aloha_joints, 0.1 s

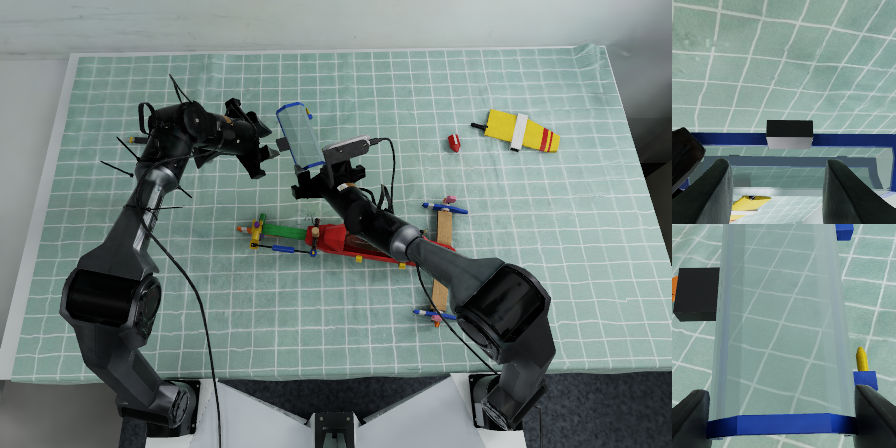R joints 42 111 -70 63 -12 -45, 431 36 137, 74 43 -52, 40 -90 -19, 58. L joints -11 108 -97 -27 57 -107, 450 118 193, 36 -45 -82, 92 33 22, 37. Camera 6 0 928, 36 -1 -93, -2 -100 0
[-0.185, 1.887, -1.692, -0.478, 0.997, -1.867, 0.36, 0.730, 1.938, -1.229, 1.106, -0.212, -0.778, 0.56]

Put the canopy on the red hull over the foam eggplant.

[-0.191, 1.911, -1.706, -0.484, 0.980, -1.872, 0.36, 0.730, 1.938, -1.229, 1.106, -0.212, -0.778, 0.44]
